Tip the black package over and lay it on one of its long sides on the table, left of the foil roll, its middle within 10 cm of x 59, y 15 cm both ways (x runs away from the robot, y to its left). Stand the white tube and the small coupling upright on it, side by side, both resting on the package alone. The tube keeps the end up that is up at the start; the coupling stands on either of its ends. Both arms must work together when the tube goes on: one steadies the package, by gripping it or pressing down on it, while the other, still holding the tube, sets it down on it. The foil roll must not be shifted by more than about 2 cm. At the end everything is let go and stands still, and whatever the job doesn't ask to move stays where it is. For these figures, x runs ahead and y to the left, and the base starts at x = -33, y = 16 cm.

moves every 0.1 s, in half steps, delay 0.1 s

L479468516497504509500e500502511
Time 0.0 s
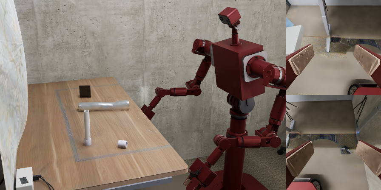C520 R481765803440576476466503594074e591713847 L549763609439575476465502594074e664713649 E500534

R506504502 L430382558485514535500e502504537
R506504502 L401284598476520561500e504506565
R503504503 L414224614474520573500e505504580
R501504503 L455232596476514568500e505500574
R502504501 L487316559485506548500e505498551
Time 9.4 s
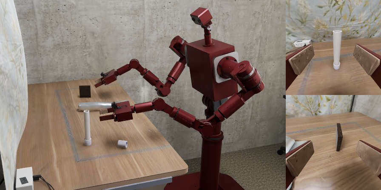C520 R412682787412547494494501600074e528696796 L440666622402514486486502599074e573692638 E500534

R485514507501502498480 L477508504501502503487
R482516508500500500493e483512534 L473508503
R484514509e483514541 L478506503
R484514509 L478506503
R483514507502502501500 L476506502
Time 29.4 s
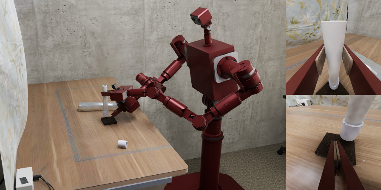C520 R449698691429547448441500581000e521692793 L436663694407514535536501593027e563684643 E500534

R497508497 L500504500
R498506499
R500506500 L500504500e498494487
R500506500 Le497492484
R500506500e512504496 L498502499
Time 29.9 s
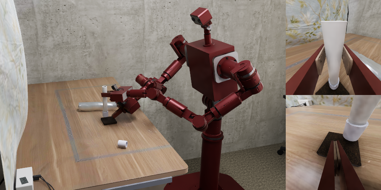C520 R449699690429546446440500580000e522692792 L435665693407514535535501594027e563684642 E500534

R500506500e515504495 L497502501
R500506500
R500506500 L500502500
R499506502
R500504500 L500502500e498494489
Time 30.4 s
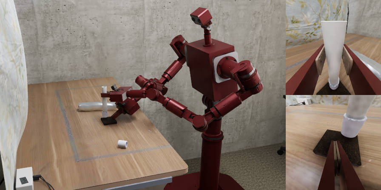C520 R448701691429546447440500580000e523693792 L435665693407514535535501594027e563683641 E500534

R500504500 L500502500e498494487
R499506502 L499502497
R500506500 L500504500
R500506500 L499504502
R500506500
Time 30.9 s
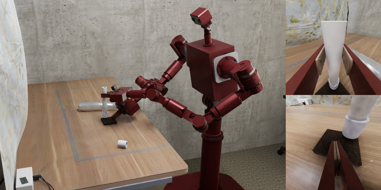C520 R448701691429546446440500580000e524693793 L435666694407514535535501594027e563683640 E500534

R500504500
hold
Le498494489
Le498494489
hold
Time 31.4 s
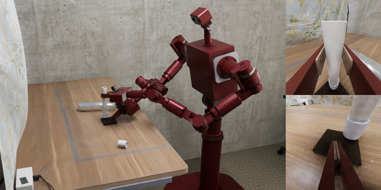C520 R448701690429545446440500580000e524693793 L435666694407514535535501594027e563683639 E500534

hold
hold
R500504500
R500508500
R500506500
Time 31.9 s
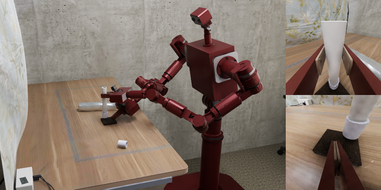C520 R448701690429545446440500580000e524693793 L435666694407514535535501594027e563682639 E500534

R502504501
R502504501
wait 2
L501504498
L501506498
L501506498
L501506498
L500506500
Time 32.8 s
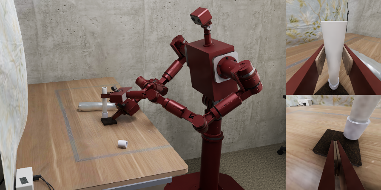C520 R448701690429545446440500580000e524694793 L435666694407513535536501593027e563683638 E500534

L500506500e499496491
L501504498e500494489
L499504496
L501504498
L500504500
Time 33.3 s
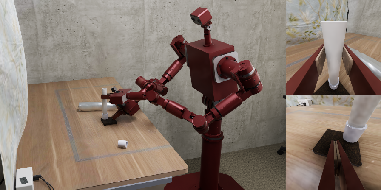C520 R448701690429545446440500580000e524694793 L435668694407514535536501593027e563682637 E500534

L500506500
L500506500
L501504498
hold
hold
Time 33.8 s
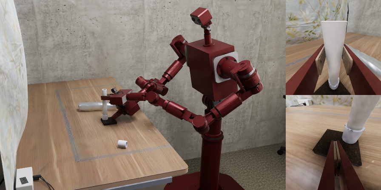C520 R448701690429545446440500580000e524694793 L435669694407514535536501593027e563683638 E500534

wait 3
L500500500500500500540
L500500500500500500540
L501500498500500500533
L501500498500500500508
R504492501 L508490496
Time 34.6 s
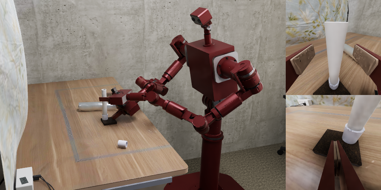C520 R448701690429545446439500580000e524694793 L435669694407514535536501593073e564683637 E500534

R505480504 L515480495
R505476504 L517478493
R504484501 L508488494
R506484502 L508488494
R509478505 L513482494
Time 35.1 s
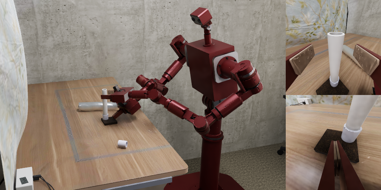C520 R450699692429547447440500580000e524693792 L438665692407514535536501593073e564682634 E500534

R510474508 L515480493
R510474508 L515480493
R511474506 L515480493
R507480505 L510484495
R505482504 L508490496
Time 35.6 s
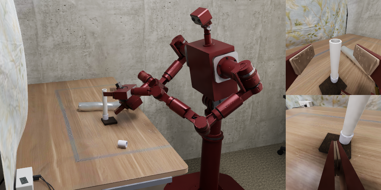C520 R453694694429547447440500580000e524693792 L442660691407514535536501593073e565682632 E500534

R507480505 L508492496
R507480505 L506492496
R507484505 L505494498
R505486504 L505494498
R505486504 L505494498
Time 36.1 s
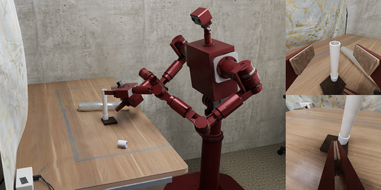C520 R454690696429547447440500580000e524693792 L443658691407514535536501593073e565681630 E500534

R505486504 L505494498
R504488501 L503494499
R504490501 L503496499
R504490501 L503496499
R502492501 L503498499
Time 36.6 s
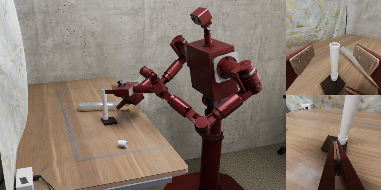C520 R455687697429547447440500580000e524693792 L444657691407514535536501593073e565681630 E500534

R502492501
R502492501
R502492501
R502492501
R502494501
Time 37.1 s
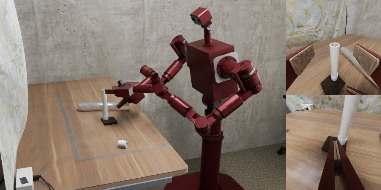C520 R456686697429547447440500580000e524693792 L444657690407514535536501593073e565681630 E500534

R502494501
R502494501
R502494501
R500494500
R500494500
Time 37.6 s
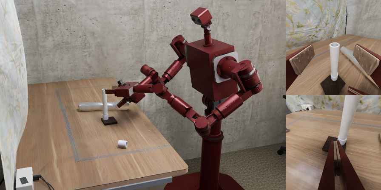C520 R456685697429547447440500580000e524692791 L444657690407514535536501593073e565681630 E500534

R502494501
R502494501
R501494503
R502494501
R500496500
